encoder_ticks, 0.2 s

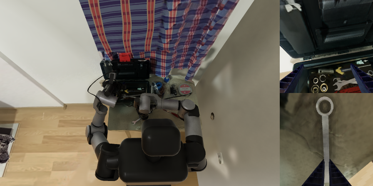R joints -82 -26 67 -94 -78 86 54, 304 45 15, -3 4 -100, -87 -50 0, 11. L joints -42 34 3 -119 28 95 73, 538 219 205, 80 -12 -59, -16 -99 -3, 103. Camera -28 55 1185, 43 -1 -90, -3 -100 -1
1110,1752,2814,983,1157,3028,2664,11,1572,2431,2077,697,2369,3124,2880,103

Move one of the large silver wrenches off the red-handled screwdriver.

1110,1754,2815,987,1158,3027,2662,23,1573,2451,2064,697,2382,3113,2860,103
